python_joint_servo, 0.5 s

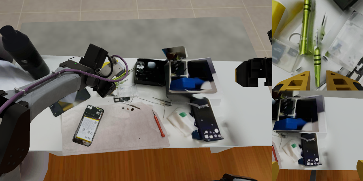R joints -13 77 97 -82 -5 -10, 279 -358 308, 47 -2 -88, -3 -100 0, 93. L joints -29 121 86 -30 10 20, 411 46 38, 27 -35 -90, -79 -62 0, 16. Camera 54 -4 719, 43 -7 -90, -8 -100 4
right.servo_j([-0.228, 1.347, 1.695, -1.435, -0.092, -0.177])
right.gripper.move(0.093)
left.servo_j([-0.511, 2.119, 1.493, -0.524, 0.173, 0.353])
left.gripper.move(0.016)

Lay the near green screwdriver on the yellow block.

left.servo_j([-0.511, 2.149, 1.444, -0.461, 0.164, 0.347])
